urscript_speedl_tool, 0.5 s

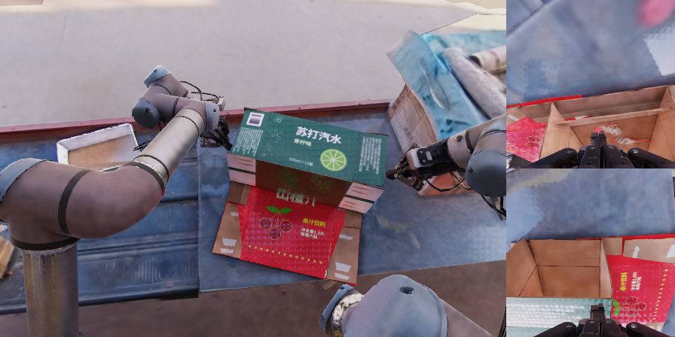R 362 755 399, -48 87 14, -28 -1 -96, 1. L -78 897 578, 66 67 -34, 46 0 89, 2. Camera 995, 0 87 48, 100 0 0

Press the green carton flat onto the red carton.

speedl(in_tool([-0.013, -0.017, 0.032, 0.00, 0.09, 0.00]), a=5) # right
rq_move(254) # right
speedl(in_tool([0.010, 0.021, 0.015, 0.02, -0.02, 0.01]), a=5) # left
rq_move(255) # left
